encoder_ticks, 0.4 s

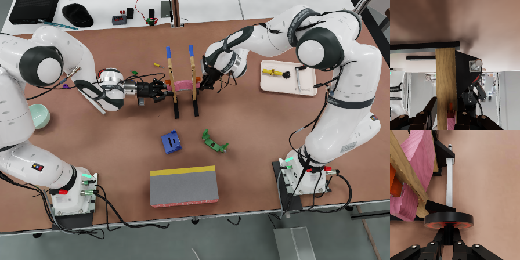R joints 20 29 20 -123 57 161 -109, 454 -100 45, -1 52 -85, 100 5 2, 16. L joints -27 30 -4 -131 -116 116 -17, 407 61 95, 4 -97 -25, 100 4 0, 31. Camera -264 -18 1050, 42 -2 -91, -8 -100 -1
2273,2381,2278,654,2692,3881,811,16,1738,2394,1998,562,733,3367,1856,31

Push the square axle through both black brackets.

2274,2385,2278,658,2687,3881,812,0,1738,2394,1998,562,733,3366,1856,0
